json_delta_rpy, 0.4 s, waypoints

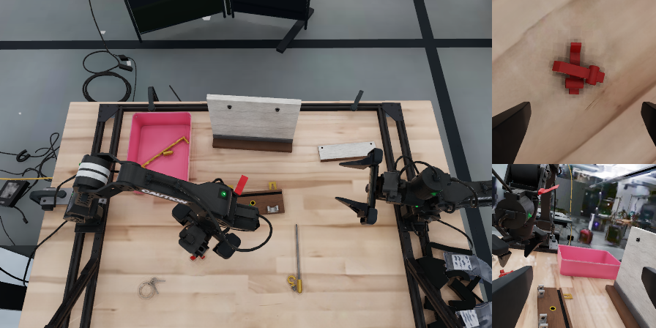R 26 -218 211, 17 98 6, 97 -18 18, 80. L -77 130 75, -13 24 -96, 61 78 11, 80. Camera -305 10 1041, 41 0 -91, 0 -100 -1

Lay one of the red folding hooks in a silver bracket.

{"left": {"position": {"x": -15.5, "y": 3.4, "z": -18.2}, "rotation": {"roll": 7.9, "pitch": 4.6, "yaw": -11.8}}}
